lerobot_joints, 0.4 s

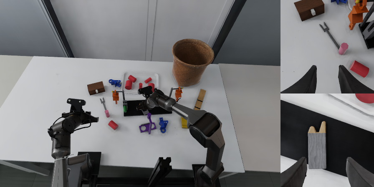R joints 47 111 -80 -11 43 23, 352 -8 86, 34 13 -93, 44 -89 4, 56. L joints 16 42 -34 -22 48 28, 218 300 200, 67 -5 -74, -8 -100 -1, 32. Camera -141 24 937, 56 2 -83, 6 -100 2
{"right_j1.pos": 46.9, "right_j2.pos": 110.5, "right_j3.pos": -79.5, "right_j4.pos": -10.7, "right_j5.pos": 43.1, "right_j6.pos": 22.8, "right_grip.pos": 56, "left_j1.pos": 16.0, "left_j2.pos": 42.1, "left_j3.pos": -33.6, "left_j4.pos": -21.7, "left_j5.pos": 47.7, "left_j6.pos": 27.6, "left_grip.pos": 32}

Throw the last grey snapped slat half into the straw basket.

{"right_j1.pos": 47.4, "right_j2.pos": 112.5, "right_j3.pos": -80.6, "right_j4.pos": -9.6, "right_j5.pos": 42.0, "right_j6.pos": 23.0, "right_grip.pos": 57, "left_j1.pos": 16.0, "left_j2.pos": 42.1, "left_j3.pos": -33.6, "left_j4.pos": -21.7, "left_j5.pos": 47.7, "left_j6.pos": 27.6, "left_grip.pos": 32}
